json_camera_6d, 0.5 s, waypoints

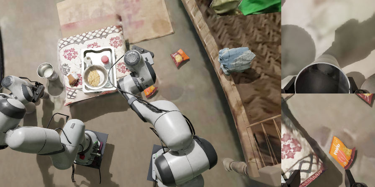R -8 -141 1145, 9 2 100, 91 40 -9, 68. L -730 3 1392, 0 21 98, -41 89 -19, 76. Camera 1461, 0 -21 -98
{"right": {"position": [-0.008, -0.141, 1.145], "rotation": [0.397, -0.918, -0.019, 0.914, 0.397, -0.086], "gripper": 0.068}, "left": {"position": [-0.730, 0.003, 1.392], "rotation": [0.913, 0.400, -0.084, -0.409, 0.893, -0.188], "gripper": 0.076}}

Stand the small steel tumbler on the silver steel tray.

{"right": {"position": [-0.007, -0.141, 1.145], "rotation": [0.397, -0.918, -0.019, 0.914, 0.397, -0.086], "gripper": 0.068}, "left": {"position": [-0.730, -0.005, 1.348], "rotation": [0.913, 0.400, -0.084, -0.408, 0.893, -0.188], "gripper": 0.036}}
